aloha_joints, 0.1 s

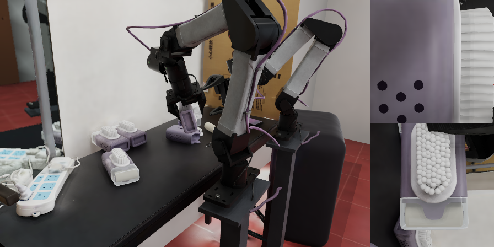R joints 17 64 14 27 -52 -100, 218 -24 167, 31 92 -24, 23 18 96, 89. L joints -15 78 58 -63 25 35, 215 100 154, -2 -44 -90, -78 -56 29, 64. Camera -272 868 447, 52 -79 -34, -83 -55 0
[-0.259, 1.368, 1.005, -1.103, 0.442, 0.610, 0.72, 0.303, 1.115, 0.236, 0.472, -0.899, -1.739, 1.00]

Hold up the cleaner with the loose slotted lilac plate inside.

[-0.259, 1.368, 1.005, -1.103, 0.442, 0.610, 0.44, 0.357, 1.195, 0.257, 0.614, -0.837, -1.691, 1.00]
